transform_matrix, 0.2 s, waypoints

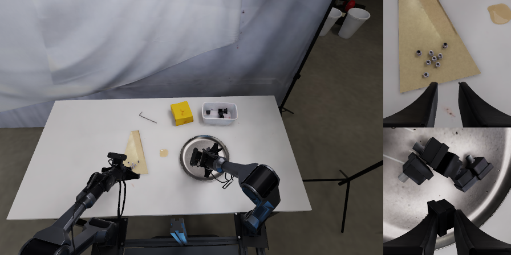R 291 -169 63, 38 -21 -90, 83 -36 43, 17. L 243 231 120, 51 -14 -85, -25 -97 0, 20. Camera -117 -44 1026, 53 -3 -85, -6 -100 0
right matrix: 0.411 0.829 0.380 0.291 0.911 -0.358 -0.206 -0.169 -0.035 0.430 -0.902 0.063; gripper: 0.017
left matrix: 0.822 -0.251 0.512 0.243 -0.211 -0.968 -0.136 0.231 0.529 0.004 -0.849 0.120; gripper: 0.020

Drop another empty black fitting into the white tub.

right matrix: 0.410 0.828 0.384 0.276 0.912 -0.355 -0.208 -0.177 -0.036 0.435 -0.900 0.080; gripper: 0.000
left matrix: 0.822 -0.252 0.511 0.243 -0.212 -0.968 -0.137 0.231 0.529 0.004 -0.849 0.120; gripper: 0.021
